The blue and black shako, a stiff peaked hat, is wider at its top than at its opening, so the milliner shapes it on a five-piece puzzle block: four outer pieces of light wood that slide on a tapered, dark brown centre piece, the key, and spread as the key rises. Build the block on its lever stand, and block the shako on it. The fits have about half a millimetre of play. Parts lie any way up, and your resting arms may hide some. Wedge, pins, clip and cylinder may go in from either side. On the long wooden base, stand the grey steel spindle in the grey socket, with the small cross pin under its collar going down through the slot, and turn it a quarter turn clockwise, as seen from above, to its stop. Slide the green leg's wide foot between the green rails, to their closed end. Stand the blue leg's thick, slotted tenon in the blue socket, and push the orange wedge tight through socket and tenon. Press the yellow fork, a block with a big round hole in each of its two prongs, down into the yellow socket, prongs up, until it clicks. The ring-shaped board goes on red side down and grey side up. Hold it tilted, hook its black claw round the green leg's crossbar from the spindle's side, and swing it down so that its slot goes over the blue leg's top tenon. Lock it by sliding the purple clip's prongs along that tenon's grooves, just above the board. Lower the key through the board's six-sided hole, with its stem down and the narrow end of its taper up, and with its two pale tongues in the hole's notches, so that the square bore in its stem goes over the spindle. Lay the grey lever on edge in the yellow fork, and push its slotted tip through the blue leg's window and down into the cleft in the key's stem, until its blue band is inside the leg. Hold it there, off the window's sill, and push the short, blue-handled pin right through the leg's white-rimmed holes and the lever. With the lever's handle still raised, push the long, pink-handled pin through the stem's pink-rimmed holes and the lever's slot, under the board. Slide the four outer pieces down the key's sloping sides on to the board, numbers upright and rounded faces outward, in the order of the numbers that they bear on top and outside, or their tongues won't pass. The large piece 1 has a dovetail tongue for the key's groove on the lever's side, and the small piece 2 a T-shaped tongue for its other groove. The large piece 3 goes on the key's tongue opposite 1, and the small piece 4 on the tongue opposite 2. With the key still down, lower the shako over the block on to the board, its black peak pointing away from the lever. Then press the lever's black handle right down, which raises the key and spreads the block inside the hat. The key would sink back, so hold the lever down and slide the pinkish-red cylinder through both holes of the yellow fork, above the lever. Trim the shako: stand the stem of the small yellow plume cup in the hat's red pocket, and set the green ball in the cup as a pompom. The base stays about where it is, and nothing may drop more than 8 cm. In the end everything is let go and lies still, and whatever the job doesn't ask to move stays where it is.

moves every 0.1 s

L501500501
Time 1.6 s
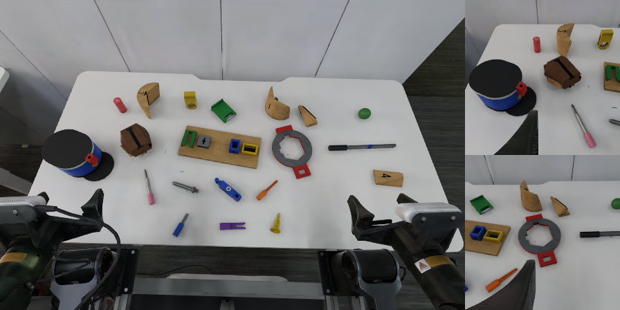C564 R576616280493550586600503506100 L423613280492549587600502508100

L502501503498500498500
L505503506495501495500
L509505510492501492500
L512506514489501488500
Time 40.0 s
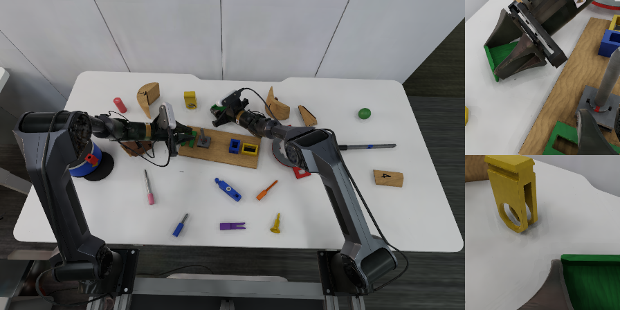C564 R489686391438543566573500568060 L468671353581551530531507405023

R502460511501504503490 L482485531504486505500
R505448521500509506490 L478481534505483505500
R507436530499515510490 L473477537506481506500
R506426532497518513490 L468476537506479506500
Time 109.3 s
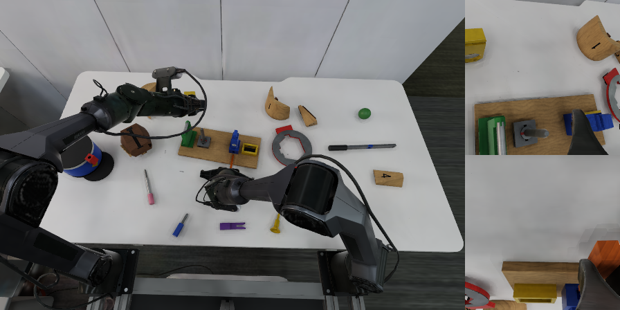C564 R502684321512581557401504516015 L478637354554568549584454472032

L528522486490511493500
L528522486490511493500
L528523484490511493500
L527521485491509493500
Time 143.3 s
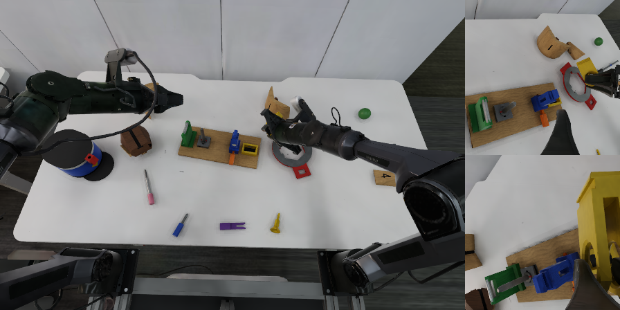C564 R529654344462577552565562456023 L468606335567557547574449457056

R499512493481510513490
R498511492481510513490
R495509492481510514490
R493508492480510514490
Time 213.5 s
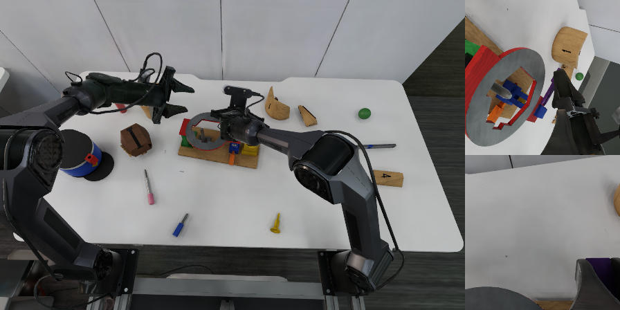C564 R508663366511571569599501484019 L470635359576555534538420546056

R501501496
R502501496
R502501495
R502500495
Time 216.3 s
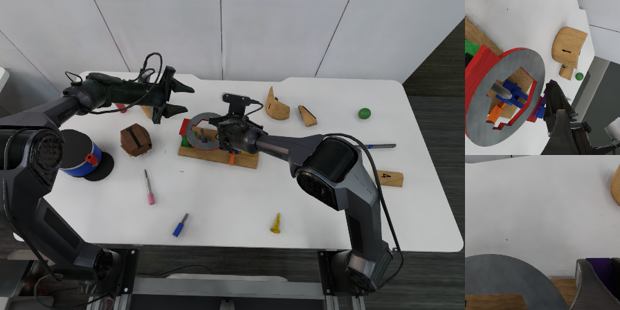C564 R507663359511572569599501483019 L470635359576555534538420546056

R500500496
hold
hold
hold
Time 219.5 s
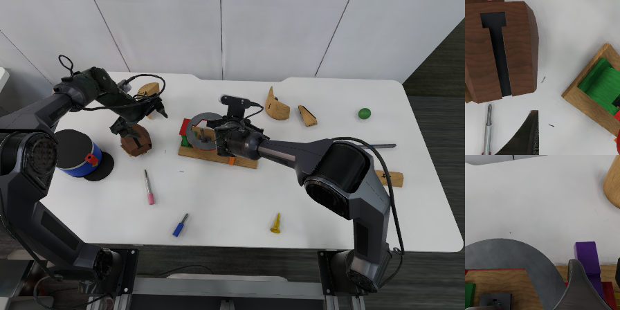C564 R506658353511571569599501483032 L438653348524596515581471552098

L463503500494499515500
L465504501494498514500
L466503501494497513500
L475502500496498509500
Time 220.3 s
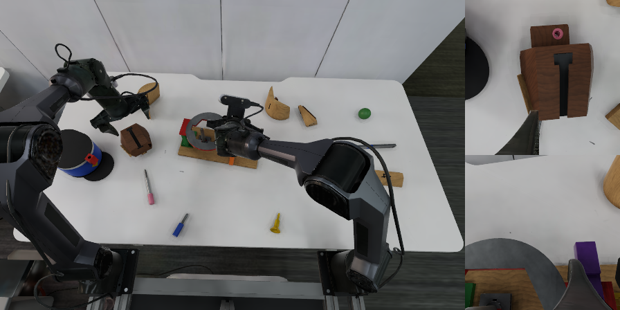C564 R506658353511571569599501483032 L424655349505600506583492555098

L486501500497498505500
L489501500498498504500
L490502501498498504500
L490503501498498503500
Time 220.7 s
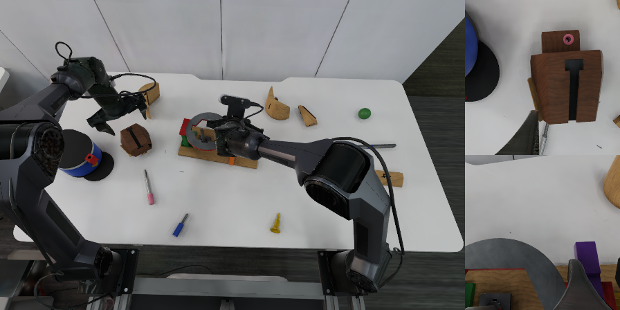C564 R506658353511571569599501483032 L421655350502600504583496555098

L489503501498498503500
L490503500499498503500
L493501500499499503500
L495501500
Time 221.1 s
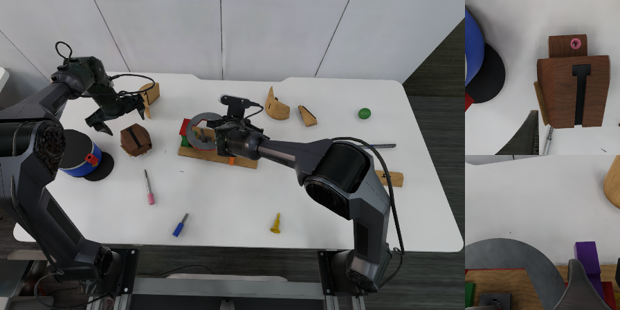C564 R506658353511571569599501483032 L419656350501600502583498556098

L496500500
L497500499
L497500499
L498500500
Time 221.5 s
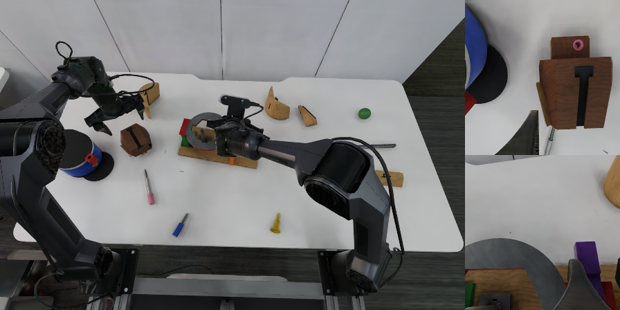C564 R506658353511571569599501483032 L419656350500600502583499556099

hold
hold
hold
hold
L500511500499500499500
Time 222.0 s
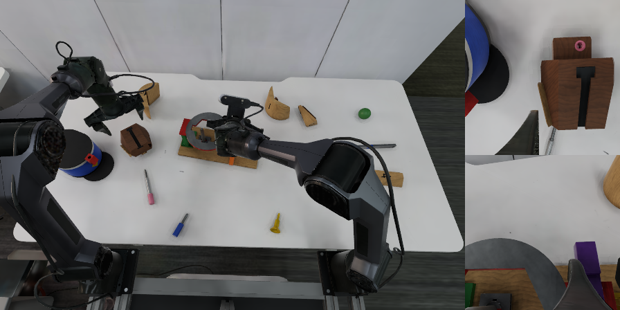C564 R506658353511571569599501483032 L418656350499600502583500556099

L500521500
L501528501498500498500
L501529501
L500522501
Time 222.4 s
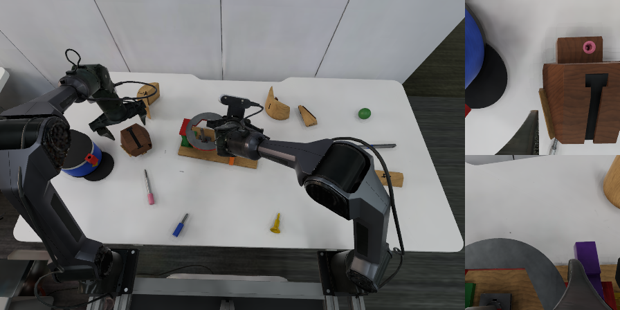C564 R506658353511571569599501483032 L418664349499600499582501557099

L501518501
L502516501
L502516501
L502512500
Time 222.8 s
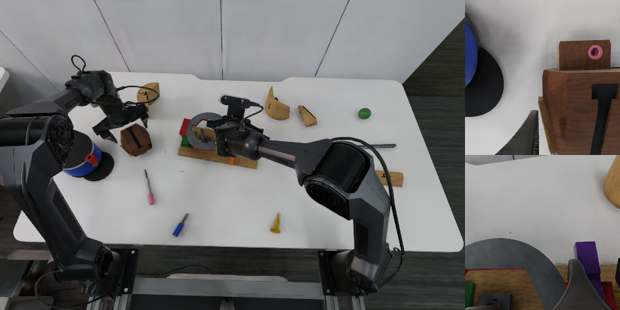C564 R506658353511571569599501483032 L418668350499600499582501557099

L502510500
L502509500
L502510500
L502512500
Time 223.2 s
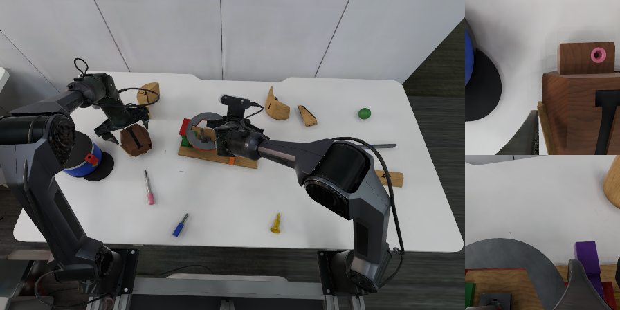C564 R506658353511571569599501483032 L418671350499600499582501557099

L502512500
L502509500
L502506500
L502503500
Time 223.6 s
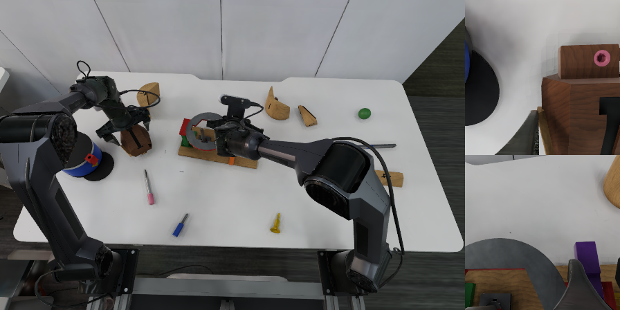C564 R506658353511571569599501483032 L418673350499600499582501557099

L502503500501500499460
L502503500501500499460
L502503500501500499460
L501503499500501499460
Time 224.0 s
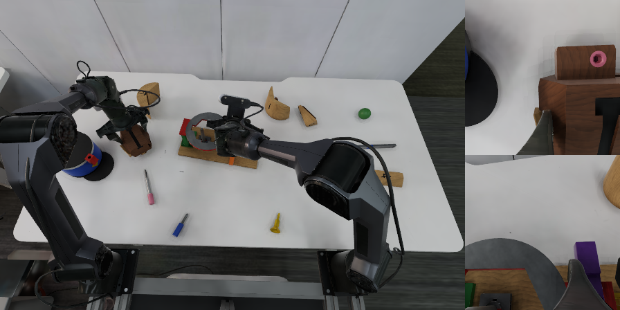C564 R506658353511571569599501483032 L418673350500600500582500557079

L501503499500501499460
L501502499500500500460
L501502499
L501502499
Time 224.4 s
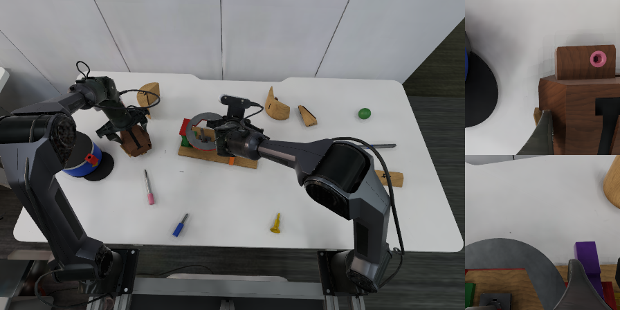C564 R506658353511571569599501483032 L418672350500600500582500557079

L501502499
L500502499
hold
L500502500
L501502500
L501502499
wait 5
R500494500499502503500
R500488499498503506500
R500483500498504509500
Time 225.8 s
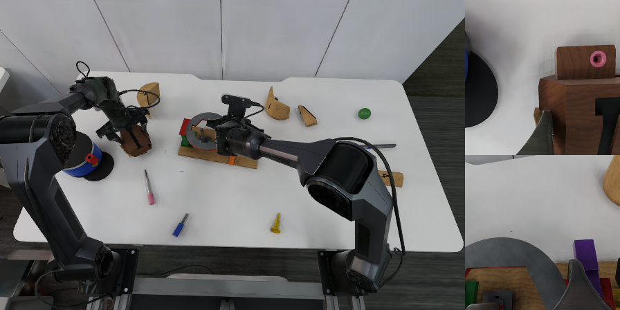C564 R506656352510573568598504481032 L418672350500600500582500557079

R500481503498505510500
R499481505498504511500
R498481505498504511500
R498481505498503511500
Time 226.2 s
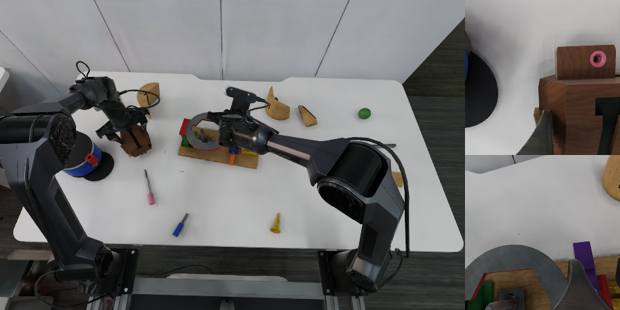C564 R506651352507575565597511477032 L418672350500600500582500557079

R496481506498502511500 L500502499
R496481506498501510500
R496481506499501510500
R495481506500500510500
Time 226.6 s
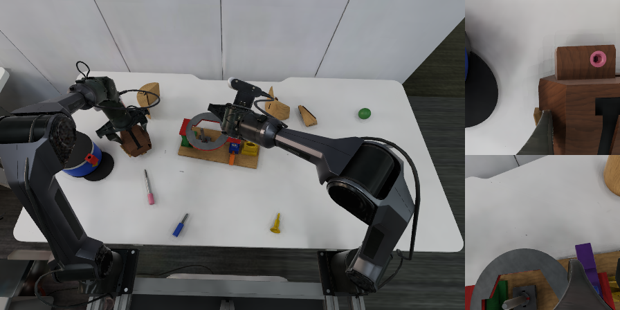C564 R506645352501578563594520473032 L418672350500600500582500557079

R495480506500500510500
R495480506500499509500 L500502499
R495479506500499509500
R495479506501499509500
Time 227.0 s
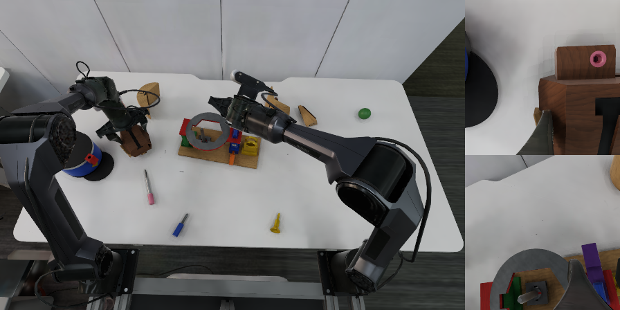C564 R505640352495579561593526473032 L418672350500600500582500557079

R495479507501499509500
R495478507501499509500 L499494500
R495478506501498508500 L499486500501500500490
R495477506502498508500 L500476499
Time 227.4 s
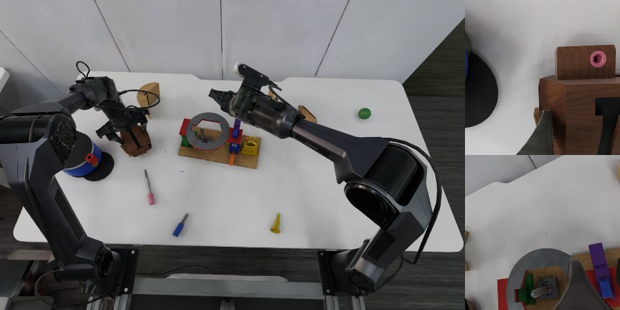C564 R504635352490579560591532473032 L418672350500600500582500557079

R495477506502497508500 L501466497
R495479506502497508500 L512458496504501496490
R496480506502498507500 L522451495508503493490
R496482506503498506500 L527453496510503492490
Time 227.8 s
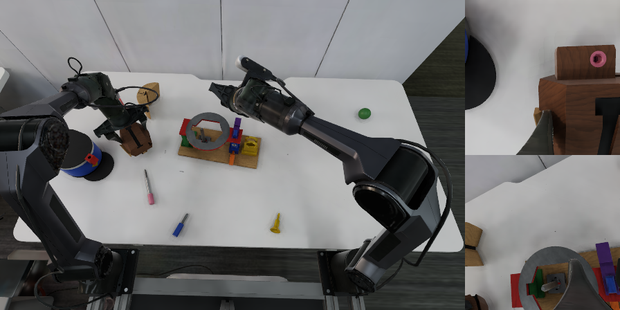C564 R503630352484578560589537475032 L422665347505600502582495557079

R496482506503498506500 L534457496511504491490
R496482506503498506500 L538460497512504490490
R496481506503498506500 L540461498513504489490
R496480506503498506500 L542461500513504489490
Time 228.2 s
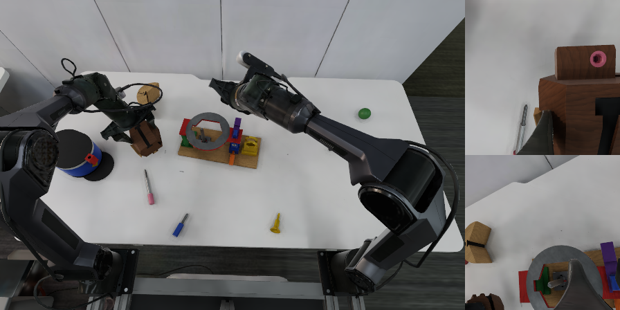C564 R503627352480578560588540477032 L433658344517598509582481554079

R496478506504497506500 L543461500513503488490
R497479506504497506500 L538464501512503490490
R496475506504497507500 L537463500511502489490
R496472506505496507500 L538462499512502489490
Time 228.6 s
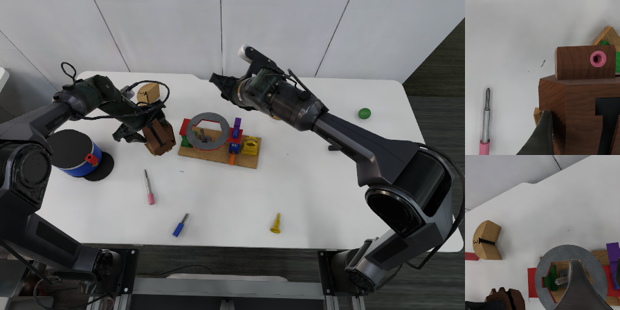C564 R502622352475576560587544480032 L445652342528595516580468551079

R497474506505497506500 L532465500511502491490
R496469504506495507500 L534464499511502490490
R496463503506493508500 L536463498510502489490
R496466504506493507500 L531466499509502490490
